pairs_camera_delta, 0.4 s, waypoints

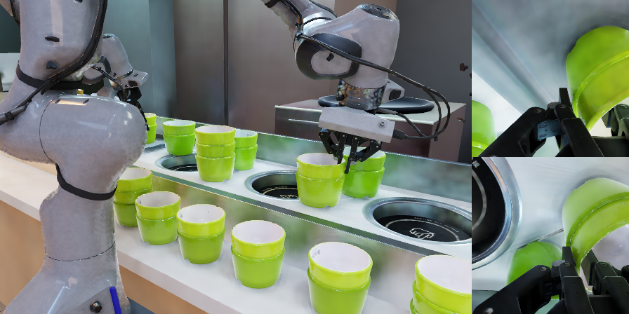R 242 20 883, -1 79 61, -92 -24 30, 16. L -336 -112 1441, 25 80 54, -40 -42 81, 35. Camera 345, 0 -96 -27

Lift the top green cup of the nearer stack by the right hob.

R: rotation rx=-0.2 ry=-0.1 rz=+0.0 grip=-16 | L: position x=-14 y=-40 z=-28 rotation rx=-0.2 ry=+0.0 rz=+0.1 grip=+5
